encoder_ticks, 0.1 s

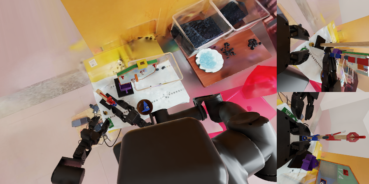R joints 161 -150 -96 -106 -29 -4 -52, 343 83 100, 86 44 -26, 46 -89 1, 21. L joints 32 58 -14 -116 30 5 -9, 311 197 40, 59 -57 -57, -70 -72 0, 42. Camera 158 26 900, 24 -13 -96, -45 -89 1
3877,343,959,846,1716,2008,1457,21,2413,2710,1884,731,2387,2100,1941,42

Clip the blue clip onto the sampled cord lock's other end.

3875,342,960,845,1716,2007,1457,0,2413,2710,1884,731,2387,2100,1941,42
